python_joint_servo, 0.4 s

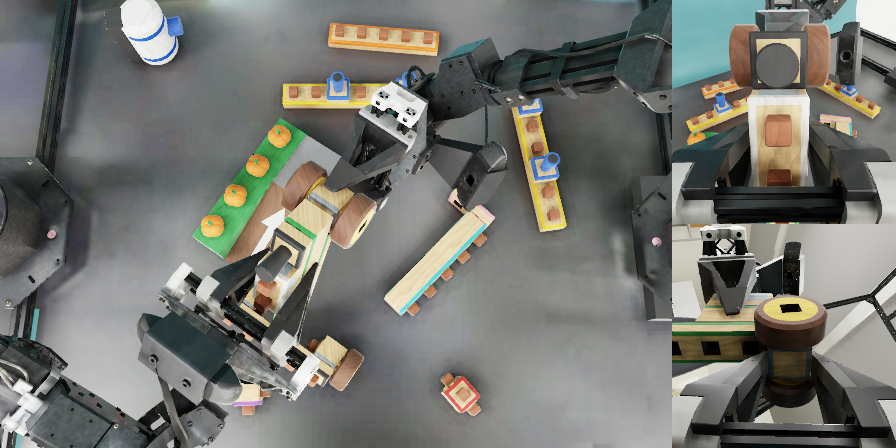R joints -23 31 20 117 105 129, -4 3 246, -73 50 47, 39 -25 88, 31. L joints -38 16 18 79 88 -126, -70 46 229, 82 -54 -19, -55 -84 1, 31. Camera -167 -22 774, 25 5 -97, 3 -100 -4
right.servo_j([-0.394, 0.546, 0.356, 2.044, 1.825, 2.259])
right.gripper.move(0.031)
left.servo_j([-0.671, 0.286, 0.318, 1.373, 1.528, -2.192])
left.gripper.move(0.031)

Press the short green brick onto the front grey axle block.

right.servo_j([-0.323, 0.537, 0.326, 2.029, 1.814, 2.269])
right.gripper.move(0.000)
left.servo_j([-0.603, 0.298, 0.317, 1.358, 1.522, -2.191])
left.gripper.move(0.000)
